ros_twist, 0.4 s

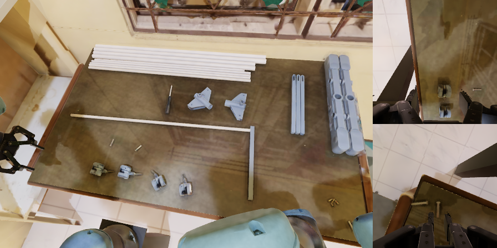R 213 -440 56, 1 0 -100, -38 92 -1, 18. L 215 562 171, 0 -42 -91, 100 -2 1, 65. Camera 102 -15 811, 42 17 -89, 19 -98 -9

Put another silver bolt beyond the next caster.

right_twist: {linear: {x: 0.003, y: 0.001, z: -0.072}, angular: {x: 0.02, y: 0.00, z: -0.02}}
right_gripper: {position: 0.018}
left_twist: {linear: {x: 0.000, y: 0.000, z: 0.000}, angular: {x: 0.00, y: 0.00, z: 0.00}}
left_gripper: {position: 0.066}
